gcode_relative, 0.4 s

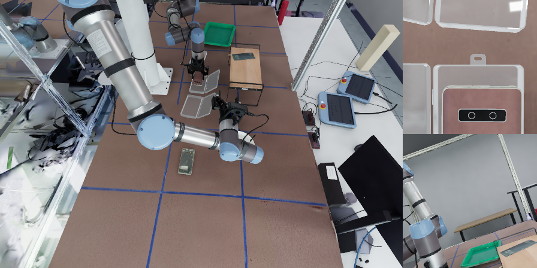R 498 -421 310, 0 100 0, 94 0 -34, 88. L 327 -25 61, 0 0 -100, -100 9 0, 68. Camera 418 -1109 991, -3 56 -83, 100 7 1

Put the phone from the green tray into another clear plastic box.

T1 G91 G1 X0.0 Y0.0 Z0.0 A0.0 B0.0 C0.0 S87.5
T2 G91 G1 X-0.2 Y-1.1 Z-3.2 A0.0 B0.0 C0.0 S50.7
